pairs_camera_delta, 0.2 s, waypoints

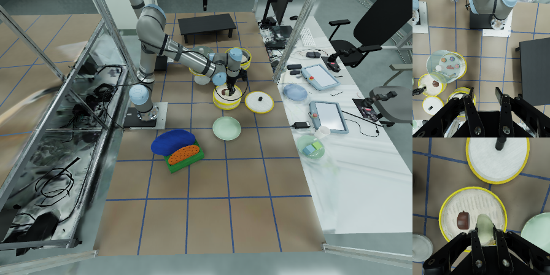R 172 -330 1208, 1 49 87, 21 85 -48, 36. L -10 -924 1165, 0 49 87, -7 -87 49, 57. Camera 998, -1 -49 -87

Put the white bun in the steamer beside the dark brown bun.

R: position x=-1 y=+12 z=+20 grip=-1 | L: position x=+0 y=+0 z=+0 grip=-1
